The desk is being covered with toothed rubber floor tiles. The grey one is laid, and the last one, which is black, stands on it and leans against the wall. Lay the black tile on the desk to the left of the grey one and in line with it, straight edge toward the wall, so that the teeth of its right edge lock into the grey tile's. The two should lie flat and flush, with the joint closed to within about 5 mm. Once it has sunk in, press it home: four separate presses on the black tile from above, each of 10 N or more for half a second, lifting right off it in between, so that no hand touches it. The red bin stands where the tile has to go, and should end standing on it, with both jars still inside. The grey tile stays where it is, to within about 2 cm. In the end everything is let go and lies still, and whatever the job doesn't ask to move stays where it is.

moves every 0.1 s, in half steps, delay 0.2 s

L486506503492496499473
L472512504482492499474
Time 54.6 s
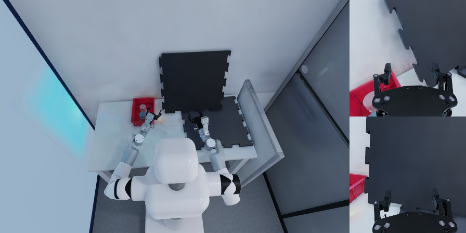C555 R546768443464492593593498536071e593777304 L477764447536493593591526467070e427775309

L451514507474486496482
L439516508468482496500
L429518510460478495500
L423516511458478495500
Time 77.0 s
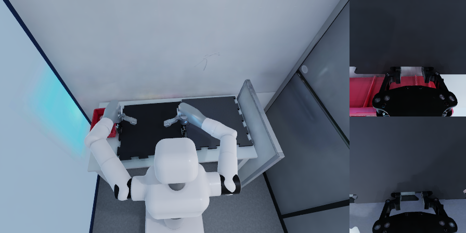C555 R529806424504600501489499599036e585726373 L406810426490599499510500400036e414710354

R498492506502500500534 L497490510504498500533
R498496502502500500534 L498494506502500500533
R498498500500500500534 L498498502502500500533
R498498500500500502534 L500498502500500500533
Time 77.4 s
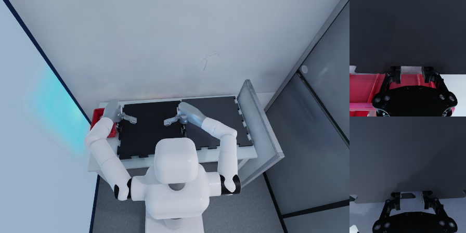C555 R529805425504600503489498599036e585725373 L406809427490599501511502401036e414709354

R500500500500500502534 L500498502500500500533
R500500500500500500534 L500500502500500500533
R500502498500500500534e498492502 L500502500500500500533
R500502498500500500534 L500500500500500500533
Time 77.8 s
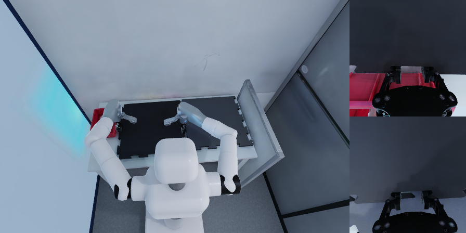C555 R529804426503600503489497599036e585725373 L406809428490599501511502401036e414709354

R502500500500500498534 L502502500500500500533
R500500500500500500534 L502502500500500500533
R500500500500500500534 L500500500500500500533
R500500500500500500534 L500500500500500500533
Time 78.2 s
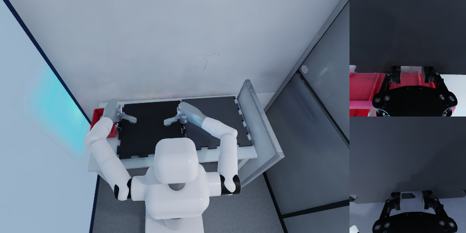C555 R529805426503600503489497599036e585724373 L406808428490599501511502401036e414709354

R502500504500500500534 L502502502500500500533
R504500506500500500534 L504502506500500500533
R507498514500498500534 L507500512502500500533
R509498521502498500534e492472507 L509500517502498500533
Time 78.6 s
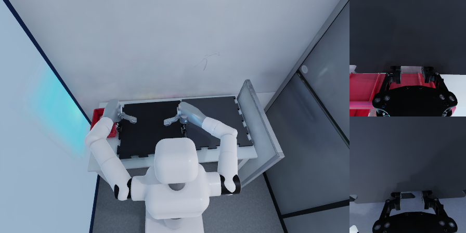C555 R529805426503600503489497599036e585724373 L406809428490599501511502401035e414710354

R512496527502498498534e489466509 L511500523502498498533
R516494535504498496534 L516500525502500498533
R516496537504500498534 L516500527502500498533
R516502533504500498534 L516504525502500498533
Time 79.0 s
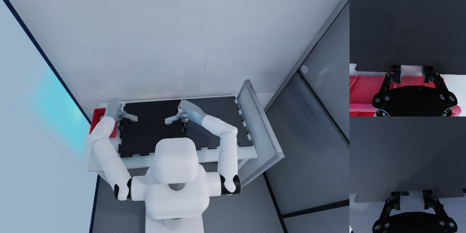C555 R531805430504600503488497599036e584720374 L408809432490599502512503401035e417711356

R511508521502500498534e488484505 L511508513500500498533
R505516510502500500534e490484505 L504508502500500500533
R504512506502500498534 L502508498500500500533
R504508506502500498534 L504506498500500500533
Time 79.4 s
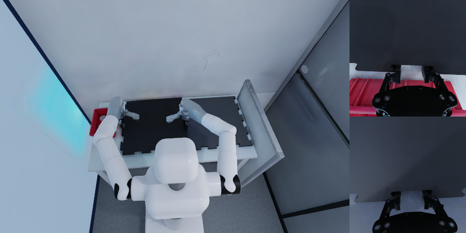C555 R533806434504600505488496599036e581719375 L410809436490599504512505401035e421714359

R502508504500500500534 L504506496498500498533
R502508504500500500534 L502504498498500498533
R502506502500500500534 L502502498498502500533
R502506502502500500534e496486504 L502502498500502500533
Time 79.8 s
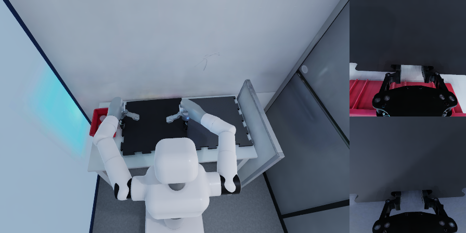C555 R533807435504600505487496599036e581718375 L410810436490599504513505401035e421714359

R502506502502500500534e496486504 L502502498500500500533
R504498504500500498534 L504500498498500498533
R502498504500500498534 L502500498498500500533
R502500504502500500534 L502502500500500500533
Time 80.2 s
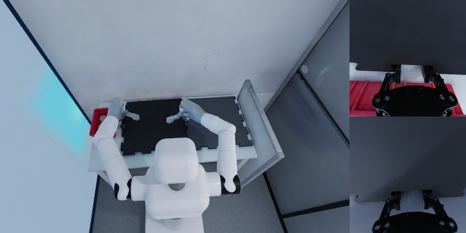C555 R533808435504600505488495599036e580717375 L410811436490599504512505401035e421715359

R502500504502500500534 L502502500500500500533
R500498502500500500534 L500502498500500500533
R500498502500502500534 L500502498500500500533
R500498502500502500496 L500502498500500500496
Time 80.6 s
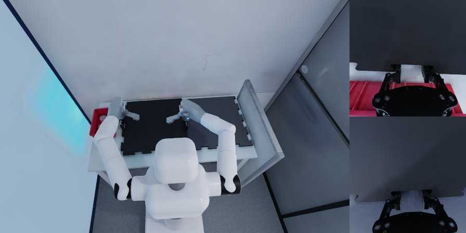C555 R533808435504600505487495599036e580717375 L410811436490599503513505401035e422715359

hold
hold
R503512490 L500504496
R503514490 L500506496
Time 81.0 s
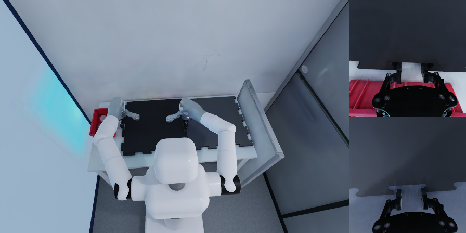C555 R533806436504600507488494599033e580716375 L410810436490599504513505401033e421714359

R503508492 L500504496
R500504496 L500504496
L500504496
L498504498
